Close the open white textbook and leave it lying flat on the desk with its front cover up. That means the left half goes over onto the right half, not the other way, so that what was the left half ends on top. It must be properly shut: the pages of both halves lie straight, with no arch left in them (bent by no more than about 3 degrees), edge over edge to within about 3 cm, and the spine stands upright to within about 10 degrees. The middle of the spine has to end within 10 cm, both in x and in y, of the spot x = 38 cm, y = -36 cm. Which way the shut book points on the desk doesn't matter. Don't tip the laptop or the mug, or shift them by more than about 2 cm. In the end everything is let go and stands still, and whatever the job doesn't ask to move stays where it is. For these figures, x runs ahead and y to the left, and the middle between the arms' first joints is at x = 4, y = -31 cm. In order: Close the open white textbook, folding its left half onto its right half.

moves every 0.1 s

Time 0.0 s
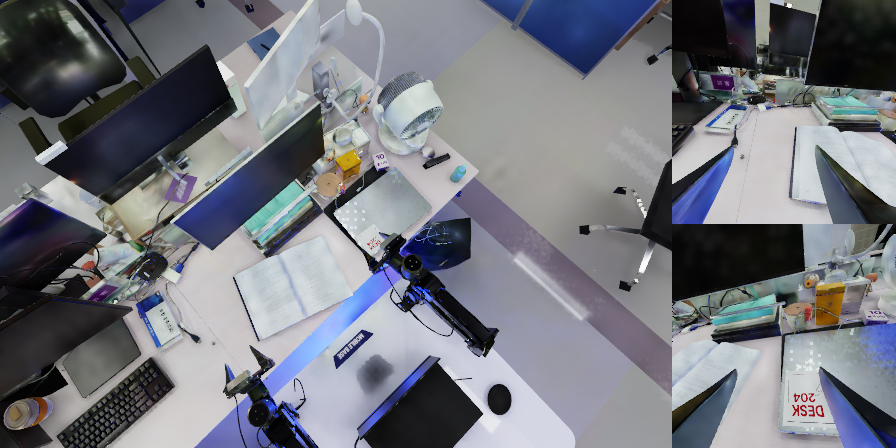C573 R531810328431524568572516567087 L425796235443509582581487557088

L513511507499501491500
L525521514497501481500
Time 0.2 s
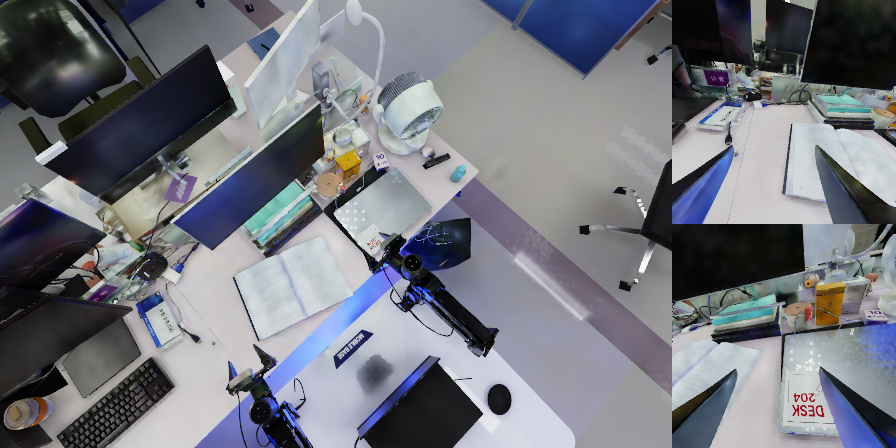C573 R531810328431524568572516567087 L429799238447514584582483554088

L529527515496499476500
L526526513496497475500
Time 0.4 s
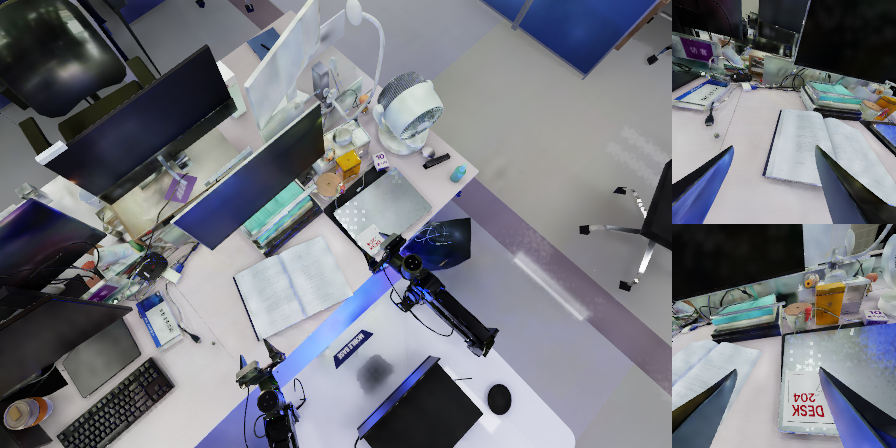C573 R531810328431524568572516567087 L436805241452525584580473554088

L526525513497497475500
L527523514498497475500
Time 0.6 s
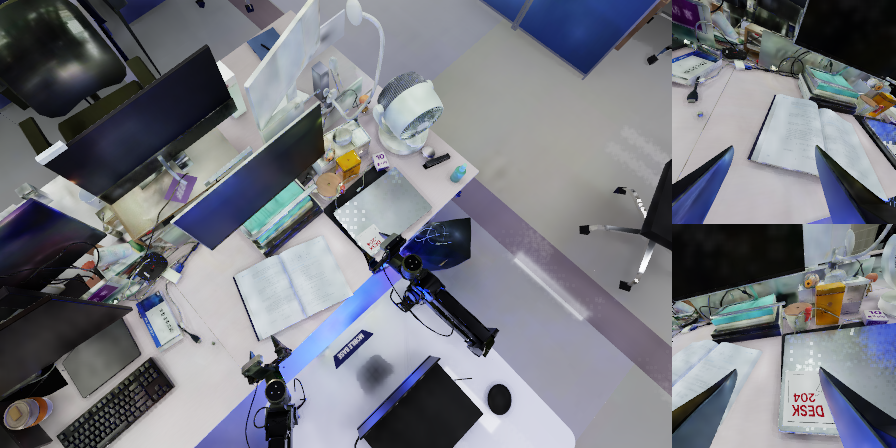C573 R531810328431524568572516567087 L441811244457536582575463555088

L528522516499497475500
L529520517500497474500
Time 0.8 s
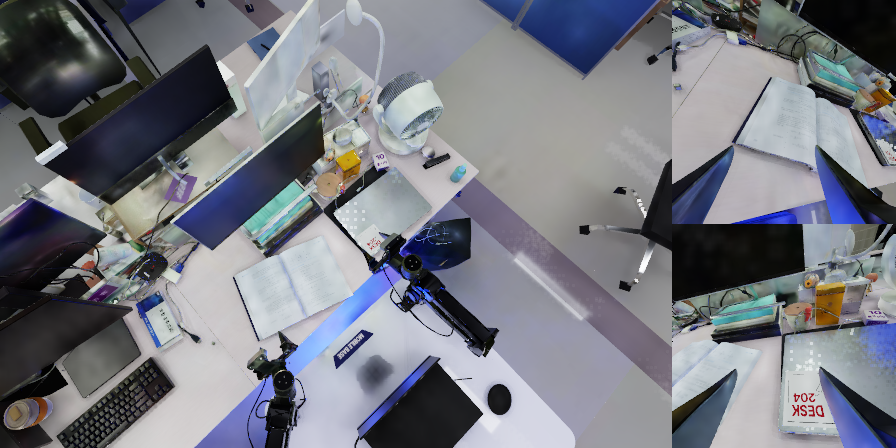C573 R531810328431524568572516567087 L447816247463546581568454557088

L530519518500498474500
L531520519500499474500
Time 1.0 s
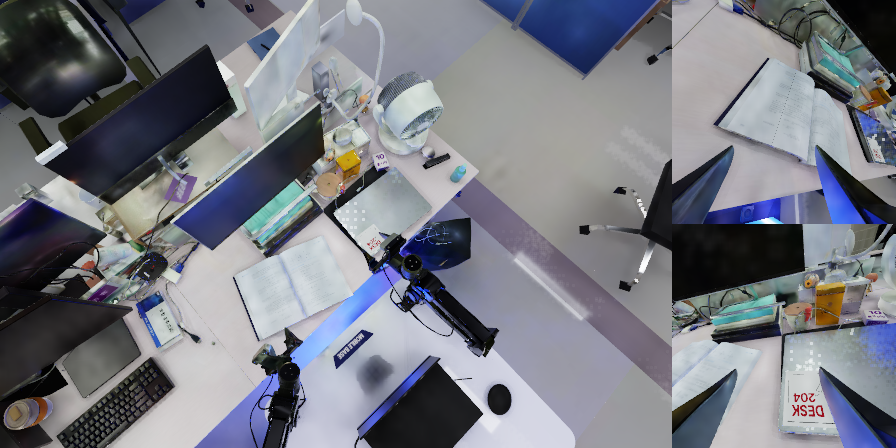C573 R531810328431524568572516567087 L453821250470553579560446559088

L533520521500500473500
L534520521500500473500
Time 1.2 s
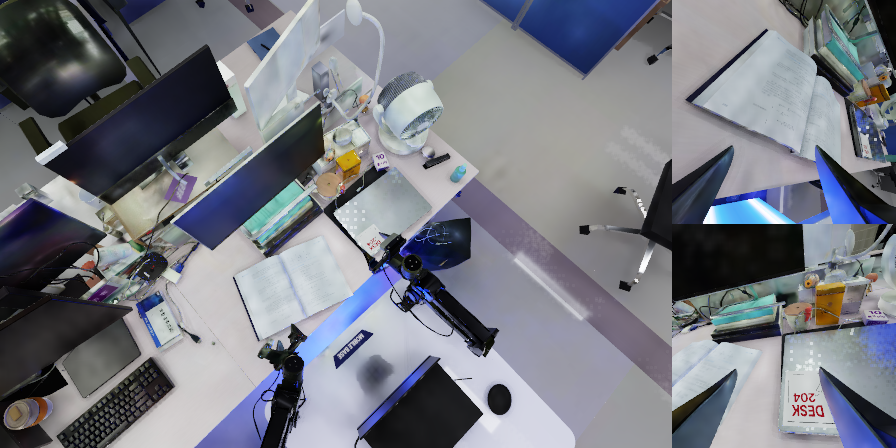C573 R531810328431524568572516567087 L459827253479560577551439561088

L522509514502499482500
L509498508503499492500
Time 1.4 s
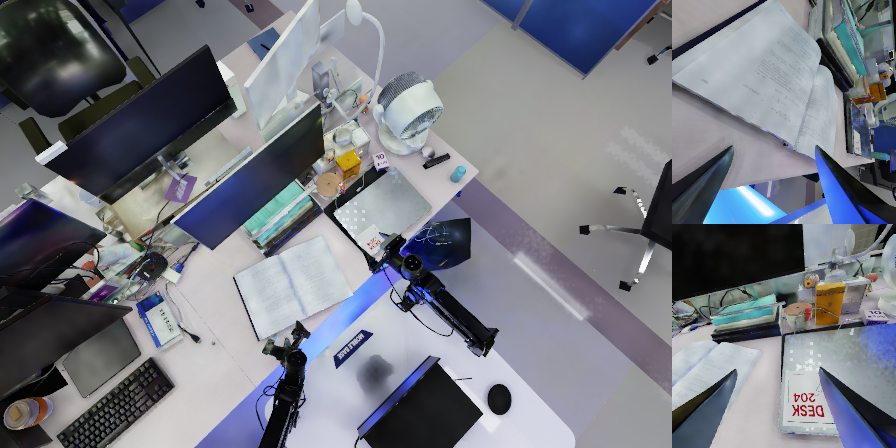C573 R531810328431524568572516567087 L463829255484561577544434561088

L502495504503499498500
L501497502
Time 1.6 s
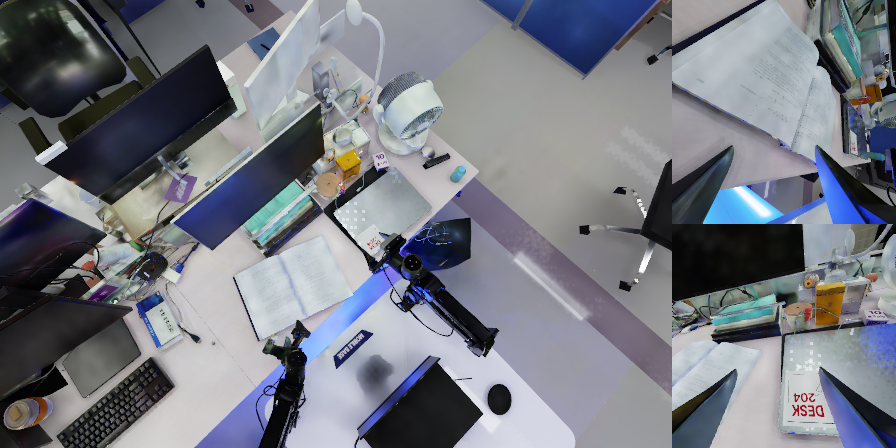C573 R531810328431524568572516567087 L463829255485561578543433560088

L500497502
hold
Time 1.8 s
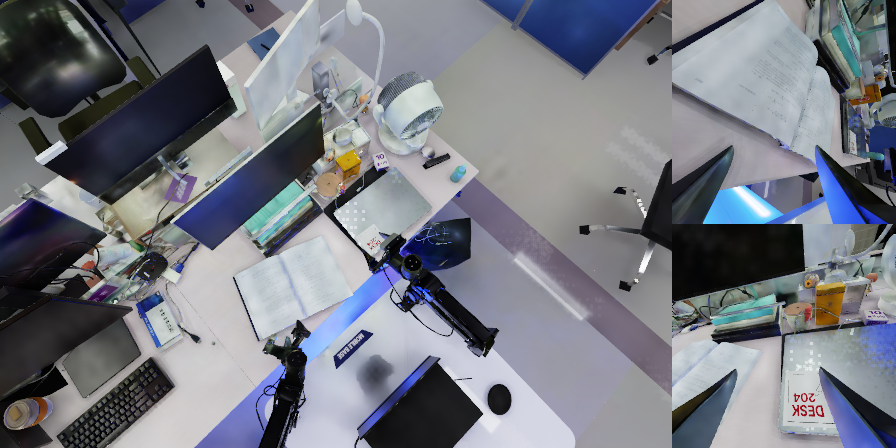C573 R531810328431524568572516567087 L463828255485560578543433560088

L500498501
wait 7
L497501503502495495500
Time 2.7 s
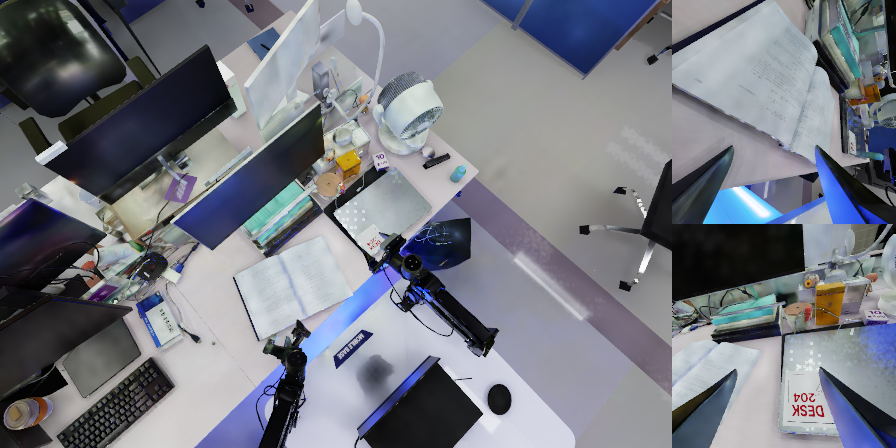C573 R531810328431524568572516567087 L463828256485560579542432560088

L496503506504491491500
L495504508505489489500
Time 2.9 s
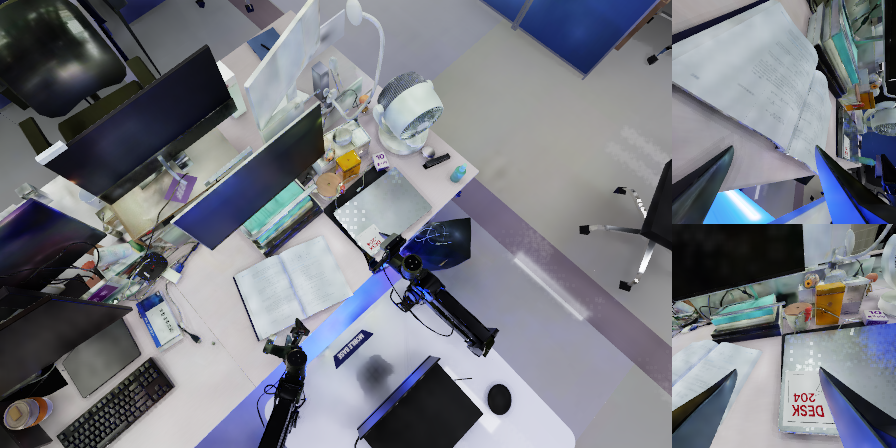C573 R531810328431524568572516567087 L463829257484559579535428560088

L494504507506488488500
L494504507506488488500
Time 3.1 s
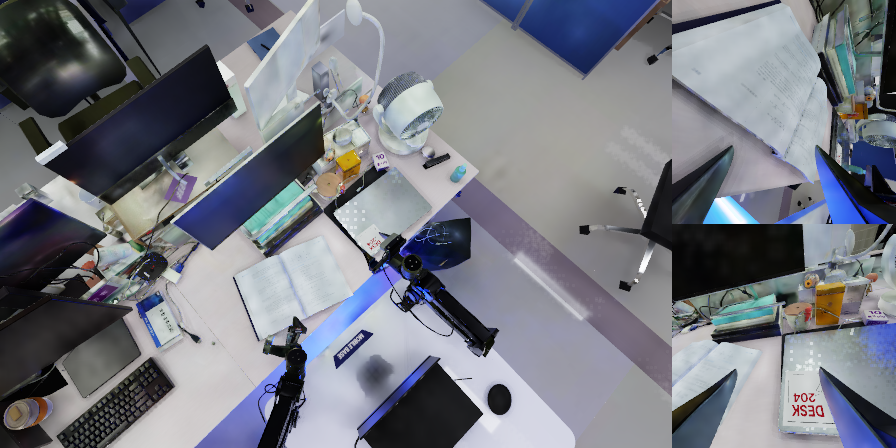C573 R531810328431524568572516567087 L462829258482557580525424560088

L494504507506488488500
L494503509505492492500
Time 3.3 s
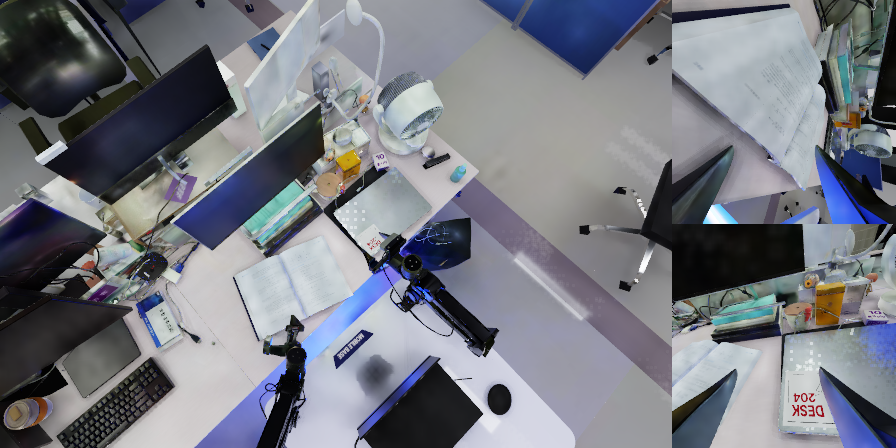C573 R531810328431524568572516567087 L461830260481556581516421559088

L493503510504496497500
L495502508
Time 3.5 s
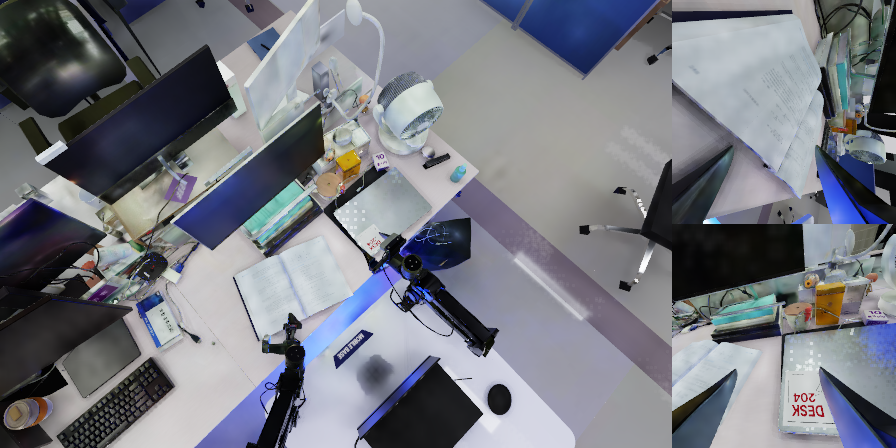C573 R531810328431524568572516567087 L459831262479554581512419557088

L498501507
L498501506
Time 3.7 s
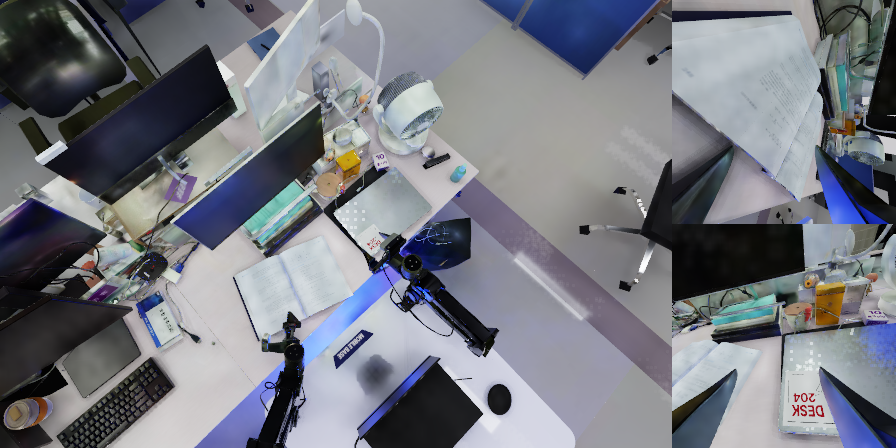C573 R531810328431524568572516567087 L459831263479554581512419557088

L498500507
L498500507501502500500
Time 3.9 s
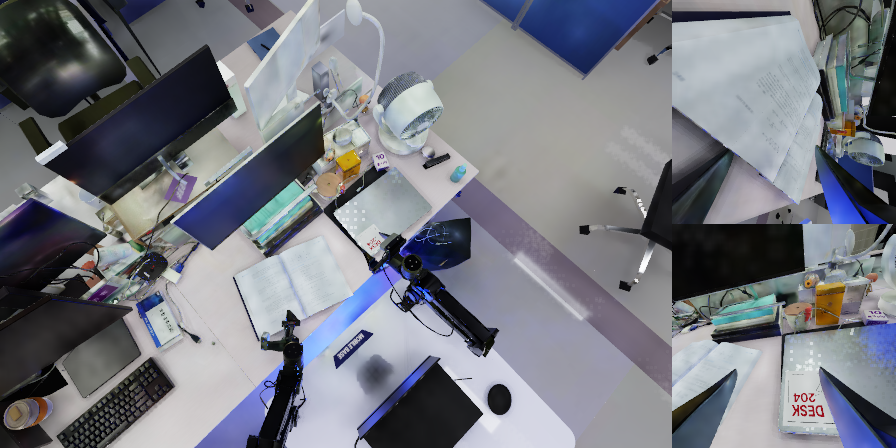C573 R531810328431524568572516567087 L458831264479554582512419557088

L498501507
L499500505
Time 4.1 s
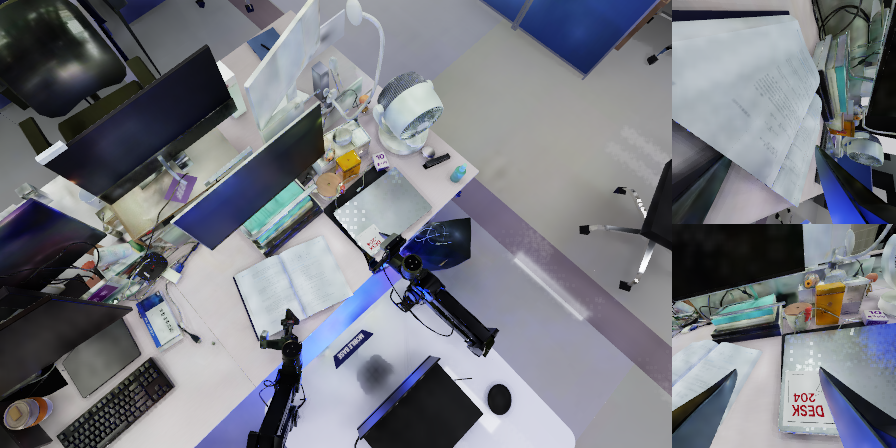C573 R531810328431524568572516567087 L457831265479553582512418556088

L501500503
hold
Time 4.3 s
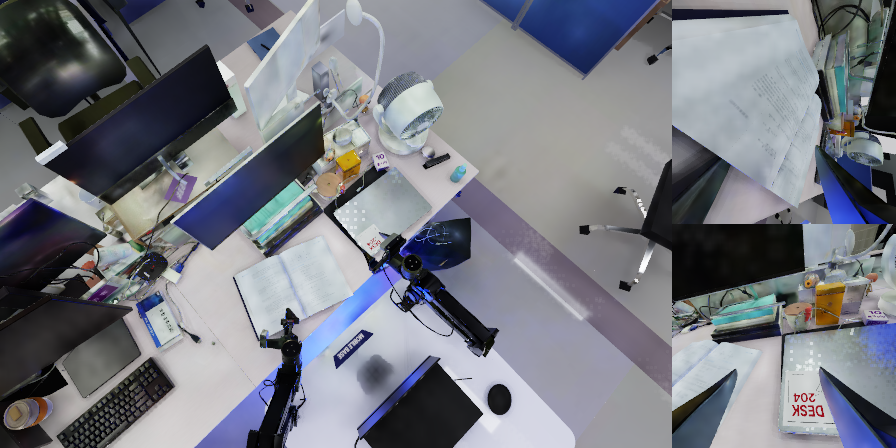C573 R531810328431524568572516567087 L457831266479553582512418556088

hold
hold
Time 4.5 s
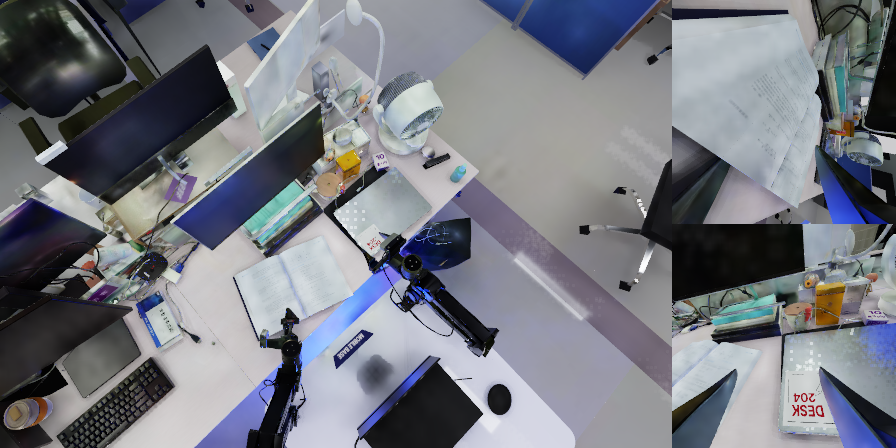C573 R531810328431524568572516567087 L457831266479553582512418556088

hold
hold
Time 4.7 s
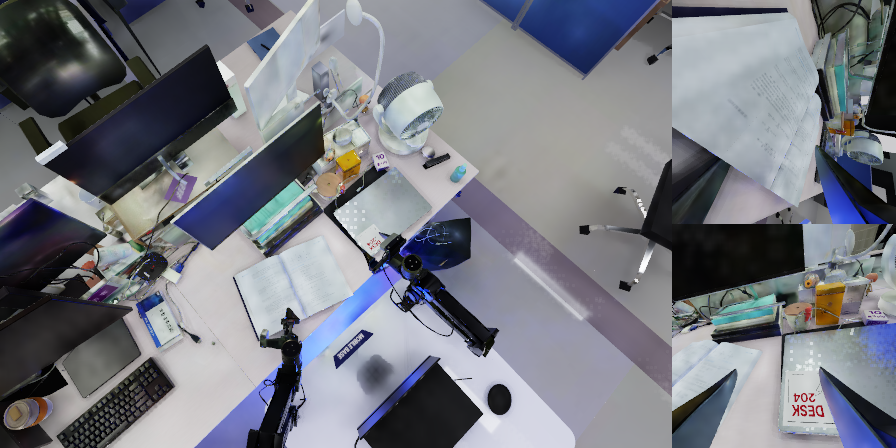C573 R531810328431524568572516567087 L458831266480553582513418556088

hold
hold
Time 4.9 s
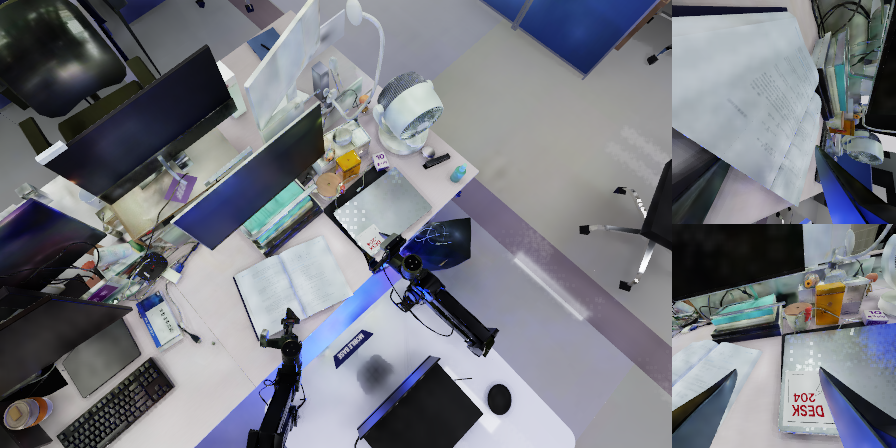C573 R531810328431524568572516567087 L458831266480553582513418556088

L502489497503499503473
L504478496505497506473
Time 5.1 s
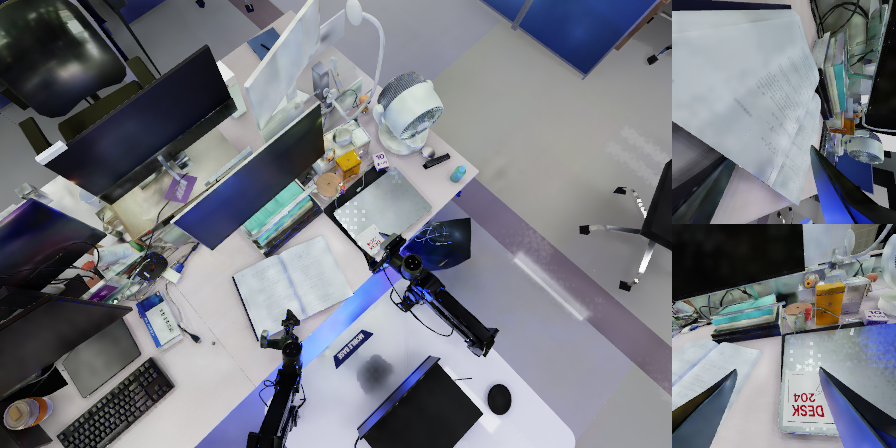C573 R531810328431524568572516567087 L458829265479552583515418555070

L502470498506494509483
L500468502505492509500
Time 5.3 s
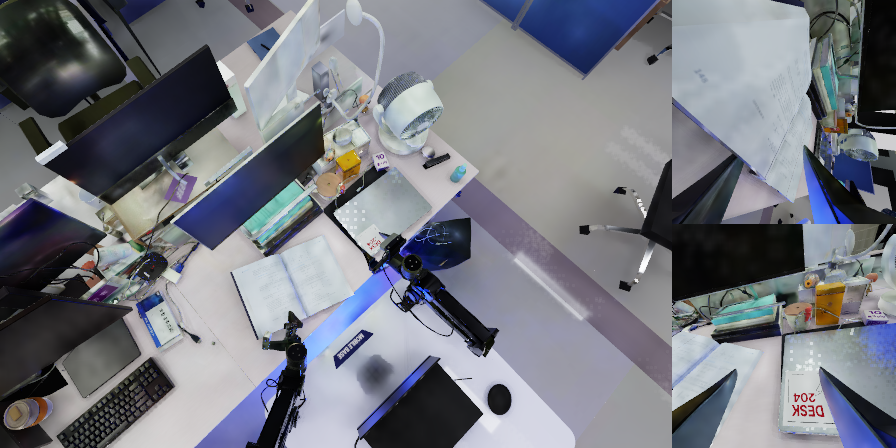C573 R531810328431524568572516567087 L460824265475548584518417553061

L501470503503495511500
L504471504502498513500
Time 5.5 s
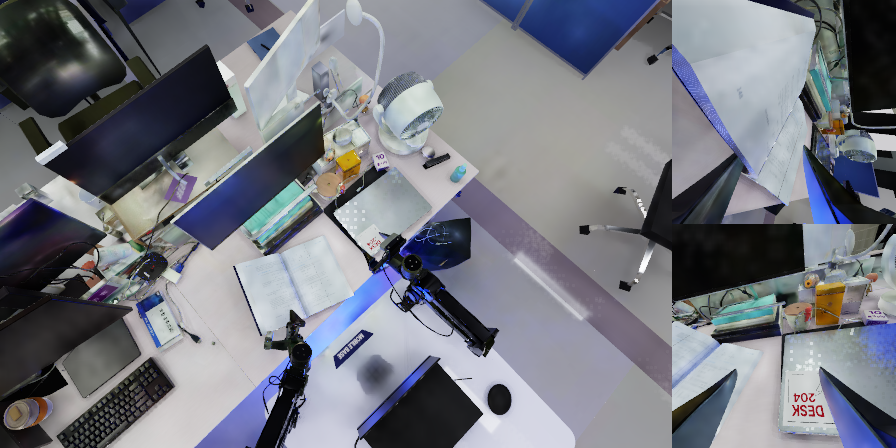C573 R531810328431524568572516567087 L461819266471545585523418552061

L509474505500503515500
L513475507499506516500
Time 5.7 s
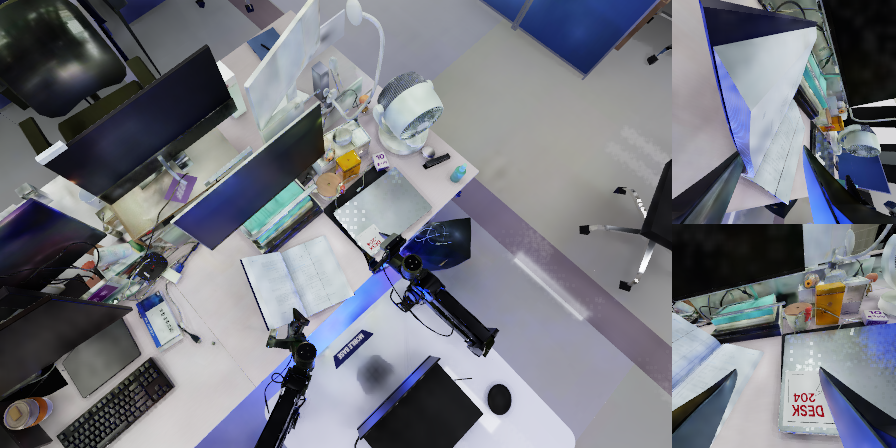C573 R531810328431524568572516567087 L464814267471542586532420551061

L517480508498507518500
L521486509496506520500
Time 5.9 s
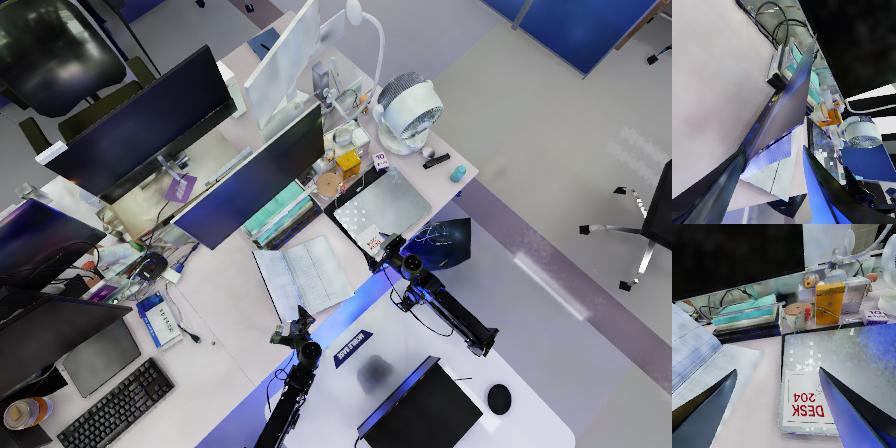C573 R531810328431524568572516567087 L468810270471540587543424549061

L521494508494505521500
L520497507493505521500
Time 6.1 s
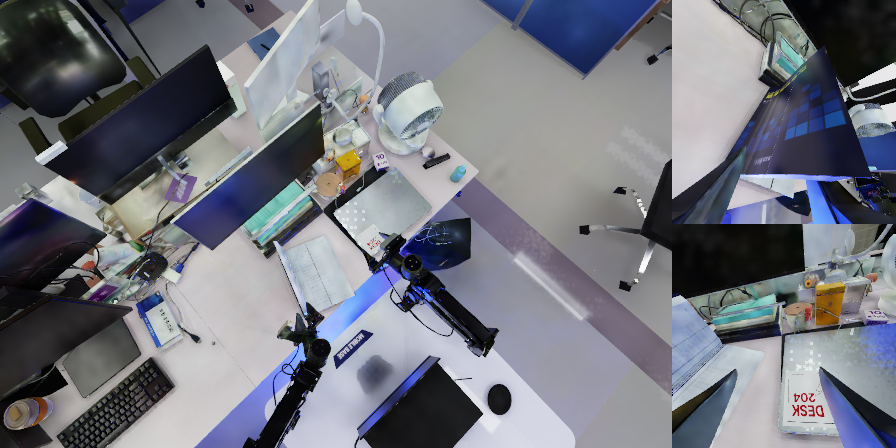C573 R531810328431524568572516567087 L474809272471539587555432549061

L516500507493504522500
L516501507493504522500
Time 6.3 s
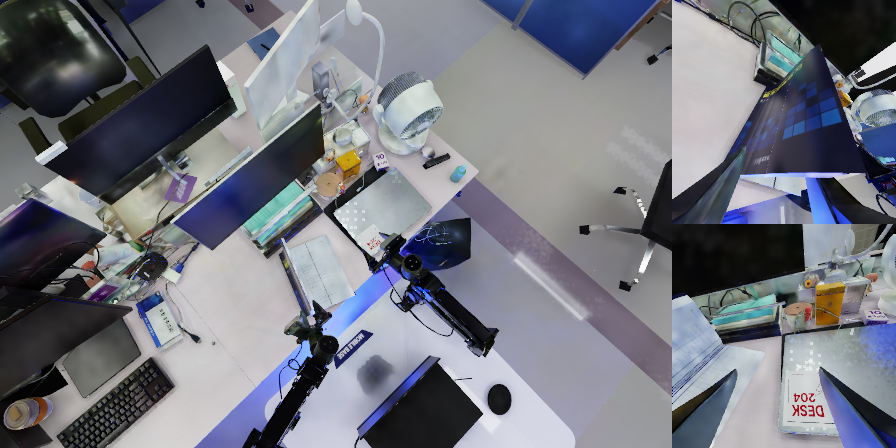C573 R531810328431524568572516567087 L478809274470539587565442549061

L514504507493504522500
L513505507493504521500
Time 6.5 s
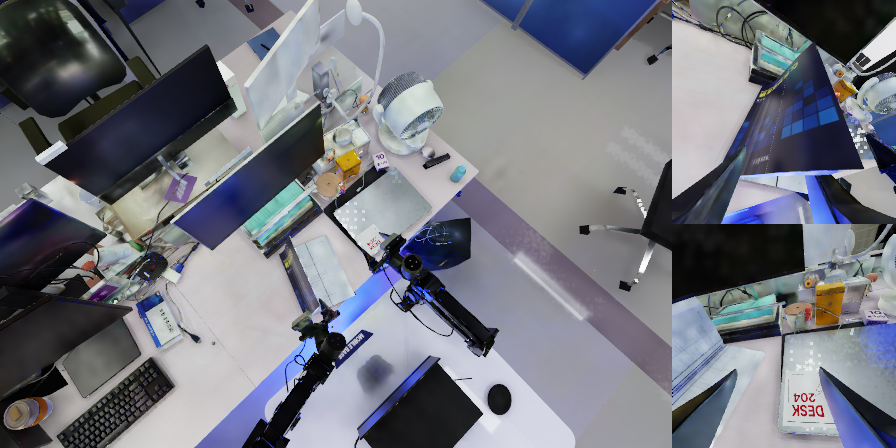C573 R531810328431524568572516567087 L482810275469539587574453548061

L512507507493504521500
L511508506492504521500
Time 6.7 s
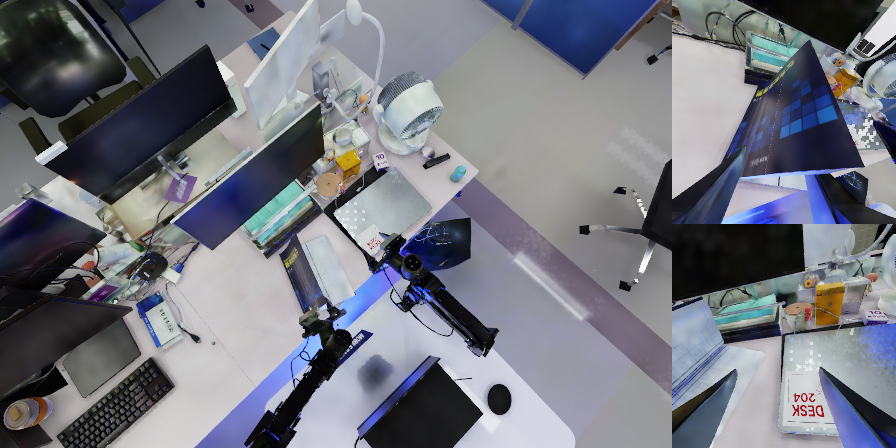C573 R531810328431524568572516567087 L486812277468540586582465546061

L509509506492505522500
L508510506492505522500
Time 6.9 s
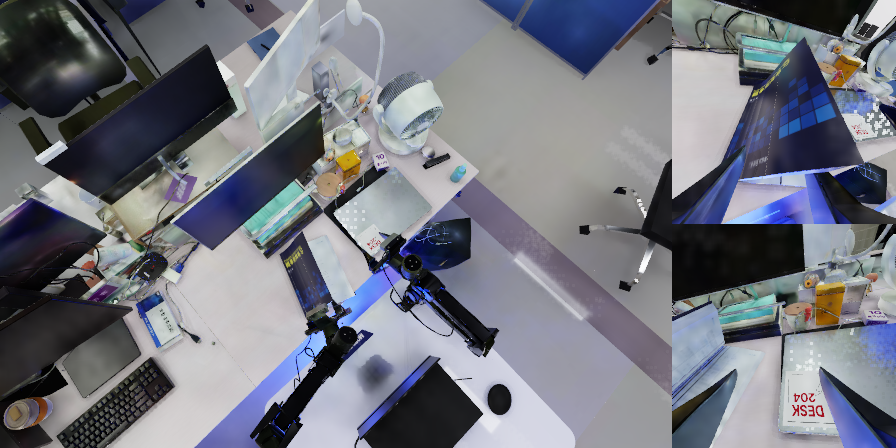C573 R531810328431524568572516567087 L489814279468540586588478543061

L507510505492505521500
L506510505492504521500
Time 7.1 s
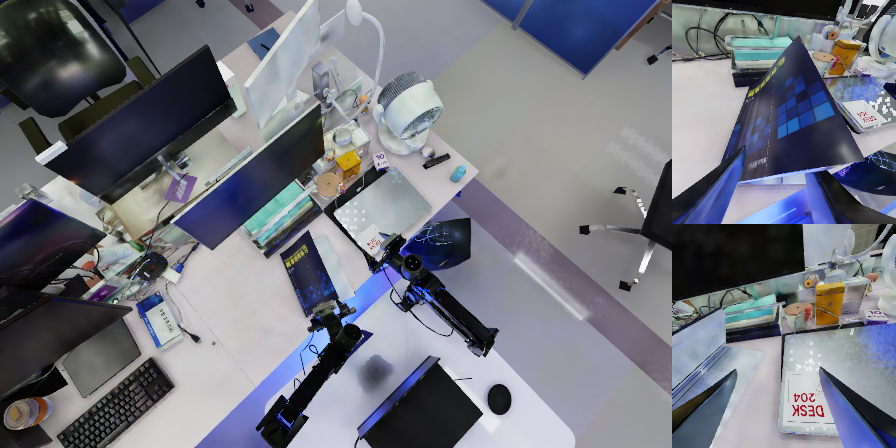C573 R531810328431524568572516567087 L491817280468541585592491539061

L505510505492504521500
L504510504491504521500
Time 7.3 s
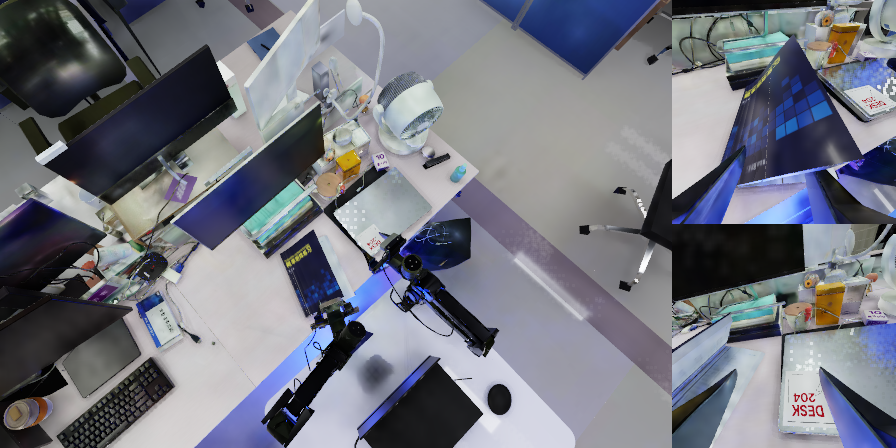C573 R531810328431524568572516567087 L494820281467543584594504534061

L503510504491505521500
L504510504492505521500
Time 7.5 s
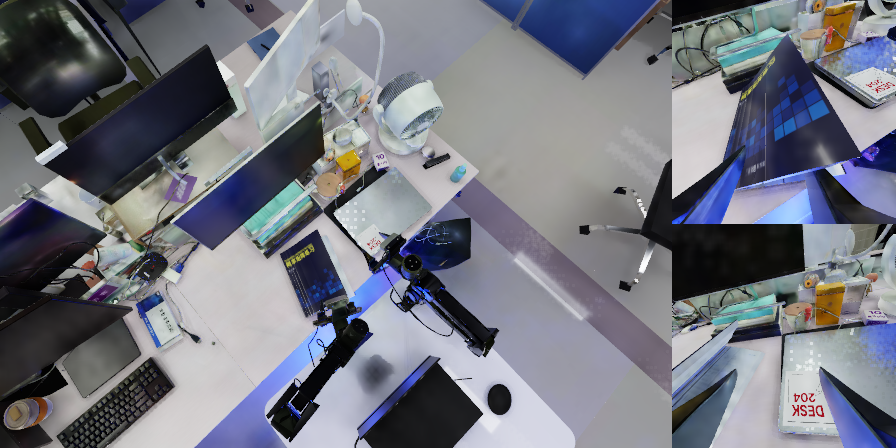C573 R531810328431524568572516567087 L495822283467544583594517529061

L504512504491505520500
L504513504490506520500
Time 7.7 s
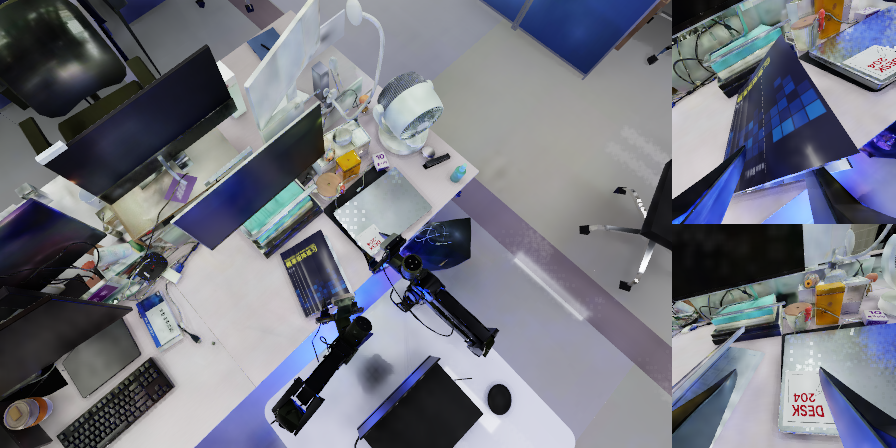C573 R531810328431524568572516567087 L497826284466546582593530522061

L504513504490506519500
L504514504490506518500
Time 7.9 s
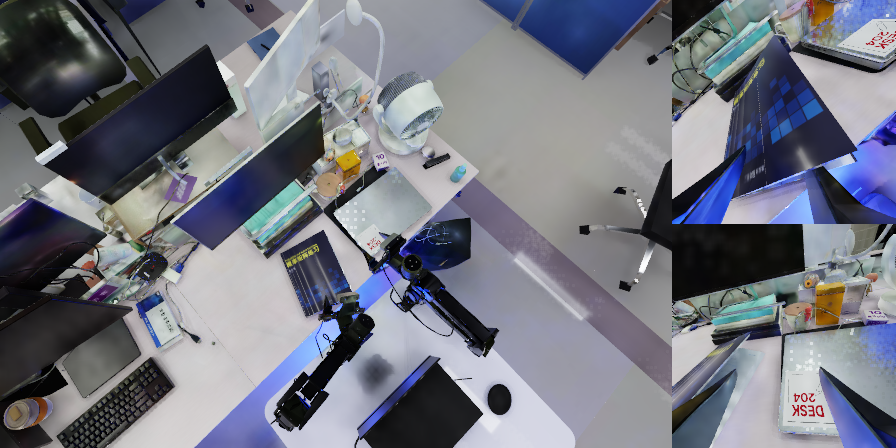C573 R531810328431524568572516567087 L499829284465547581590542515061

L503513502487506516500
L503513500485506514500
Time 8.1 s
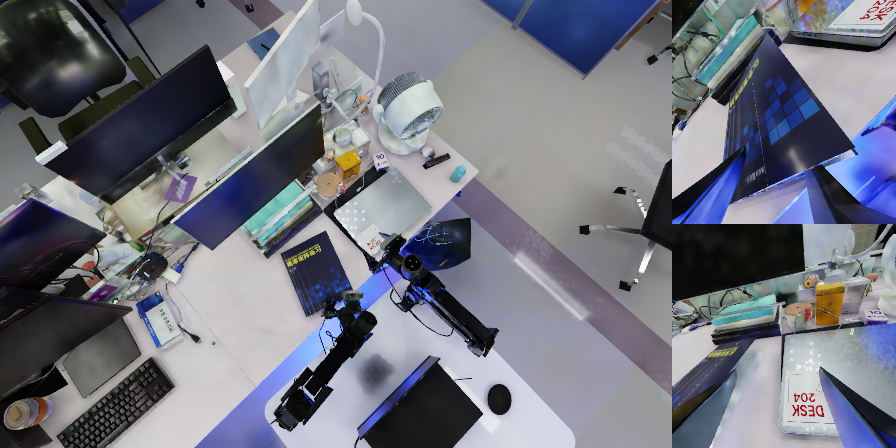C573 R531810328431524568572516567087 L500832285464551578586551506061

L503507492490504509500
L504502485496501504500
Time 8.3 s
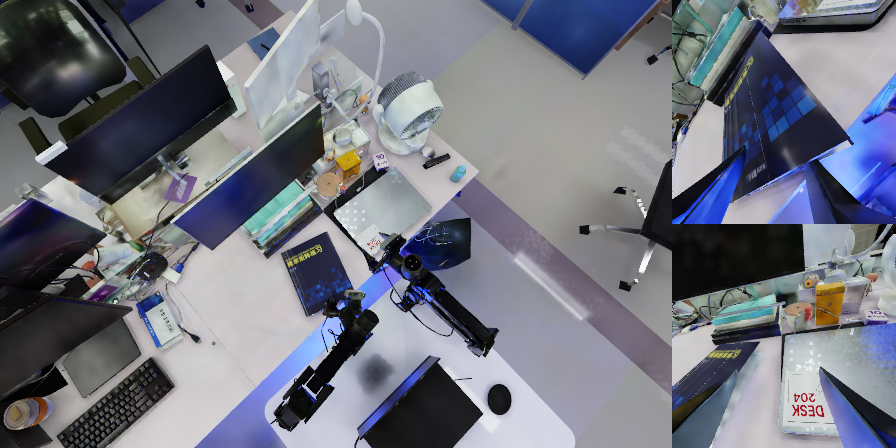C573 R531810328431524568572516567087 L501834284464555576583555500061

L505494481
L504489480
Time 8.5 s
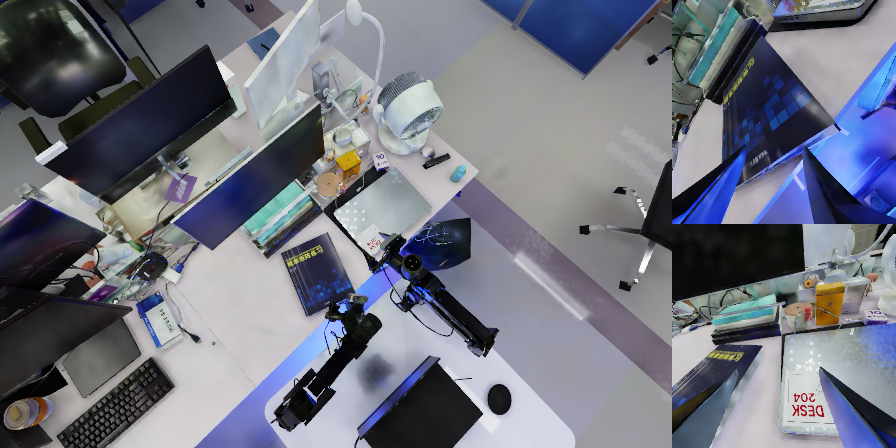C573 R531810328431524568572516567087 L503834280465556575583555498060

L496469482504494496500
L489450485507491492500
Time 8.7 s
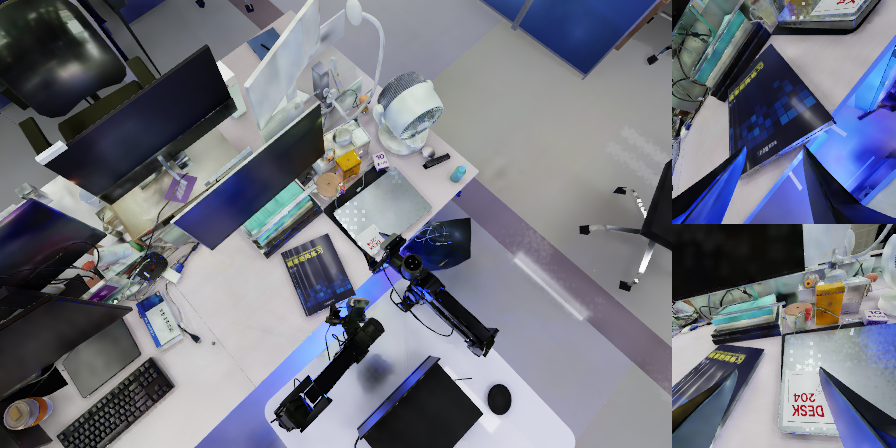C573 R531810328431524568572516567087 L503827277465555576585552502060

L489463490505492494500
L493485494503495499500
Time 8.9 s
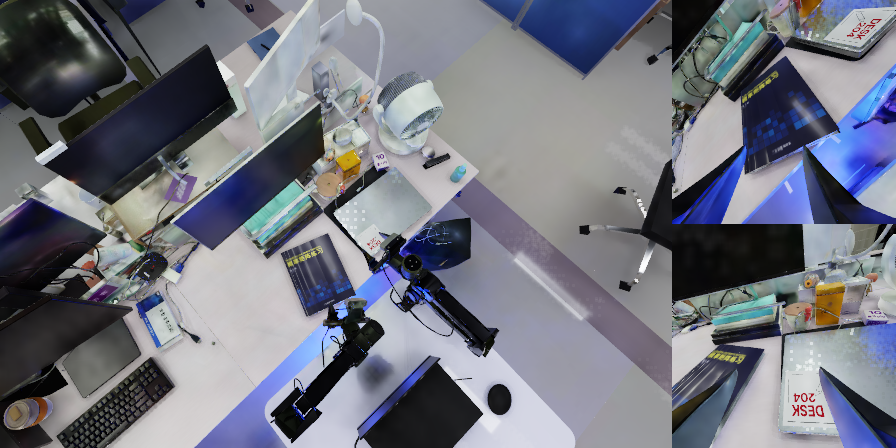C573 R531810328431524568572516567087 L502820276464554576588548507060

L495501496
L496500497
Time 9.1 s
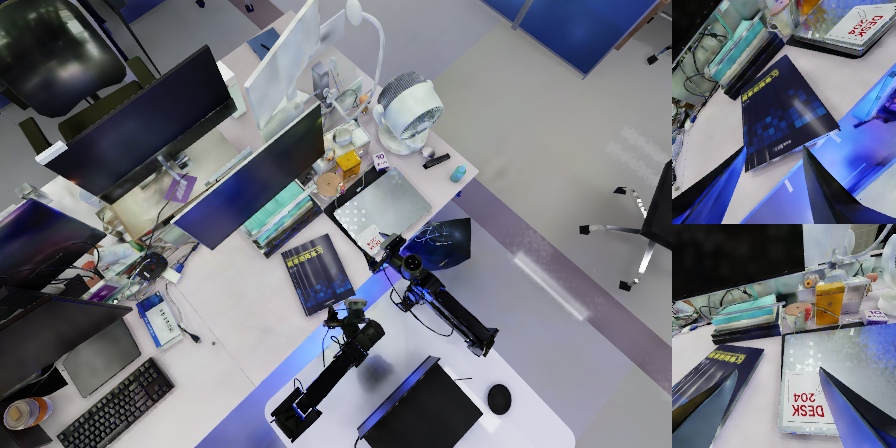C573 R531810328431524568572516567087 L502821276464554576587548507060

L496499498
L496499498
L496499498
L496499498
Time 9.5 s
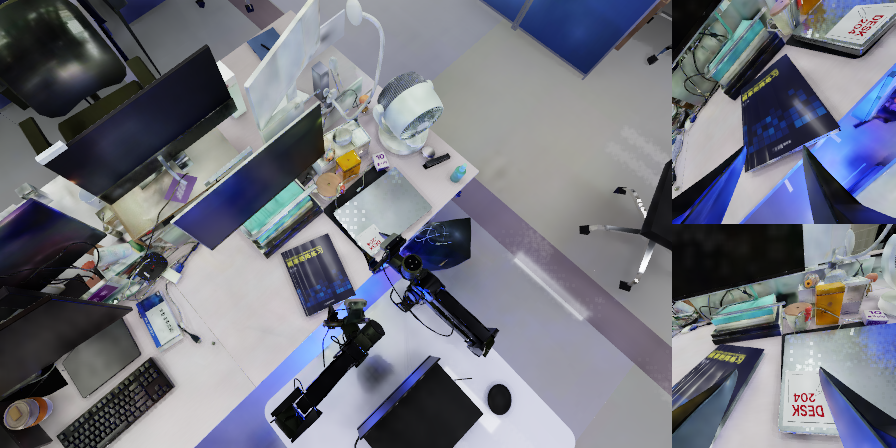C573 R531810328431524568572516567087 L502821276464554576587548508060

L496499498
L497500498
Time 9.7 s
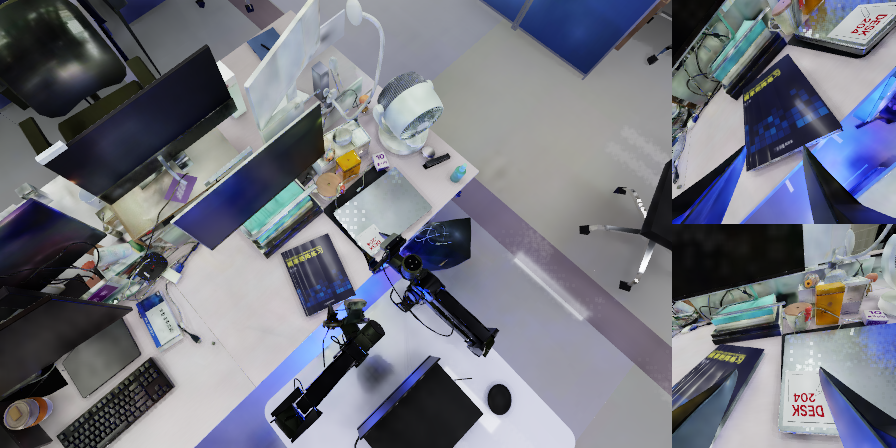C573 R531810328431524568572516567087 L501821276463553576587549508060

L498500498
hold
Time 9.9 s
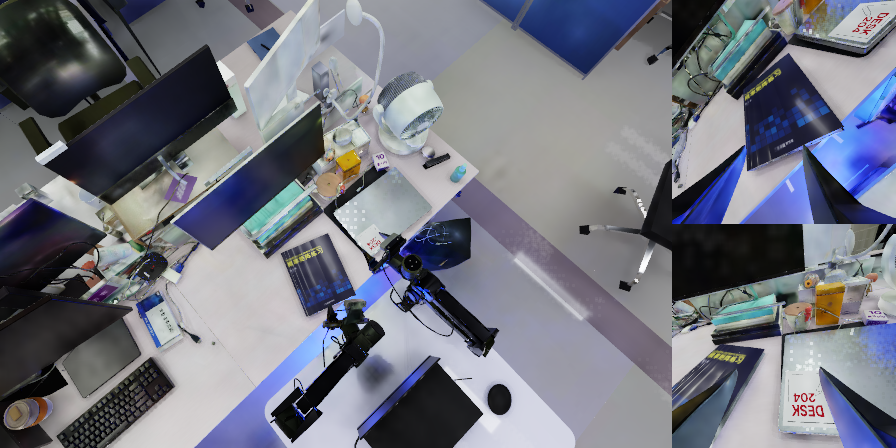C573 R531810328431524568572516567087 L501821275462553576587549509060

hold
hold
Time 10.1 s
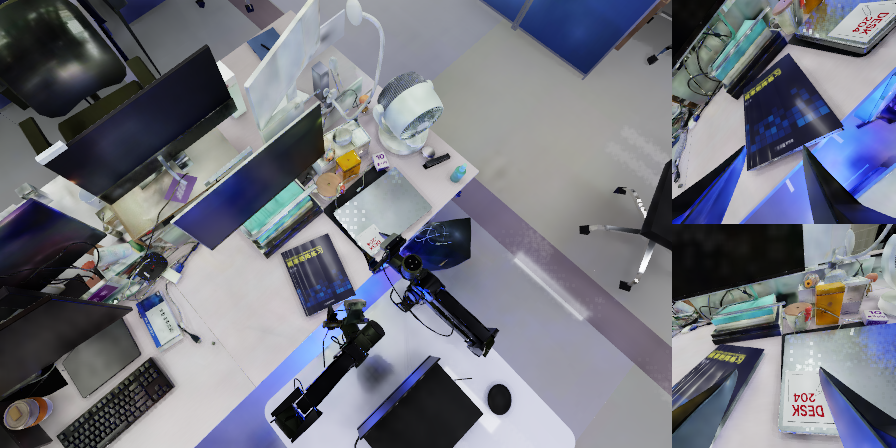C573 R531810328431524568572516567087 L501821275462553576587549509060

hold
hold
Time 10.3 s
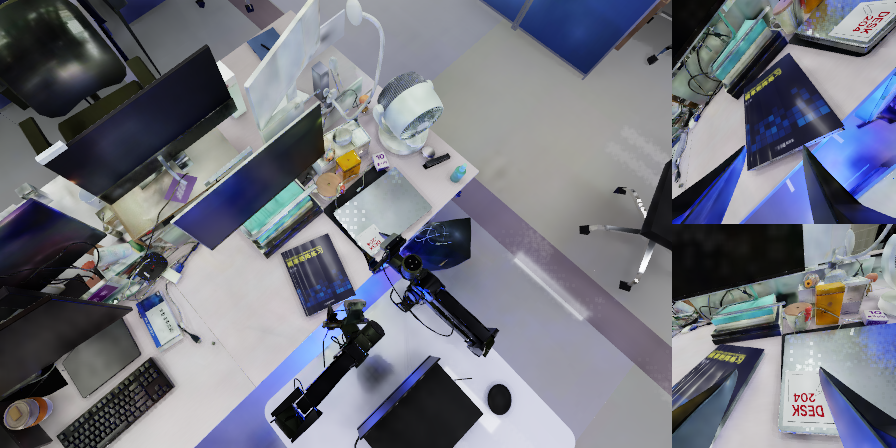C573 R531810328431524568572516567087 L501821275462553576587549509060

hold
hold
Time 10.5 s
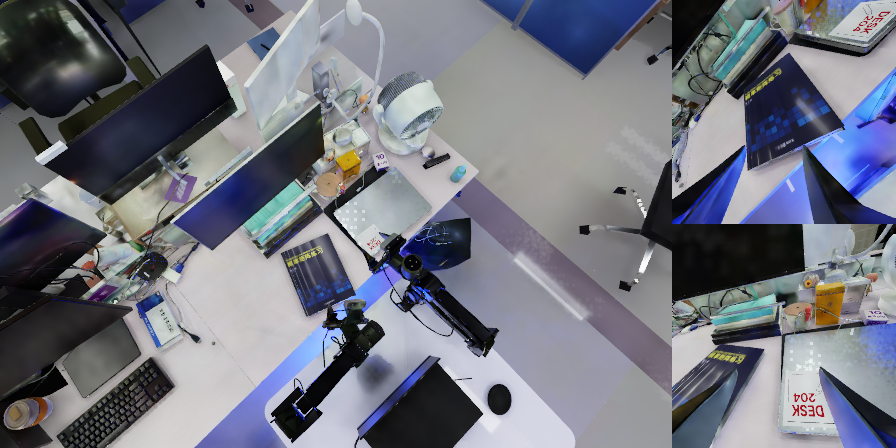C573 R531810328431524568572516567087 L501821275462553576586549509060

hold
hold
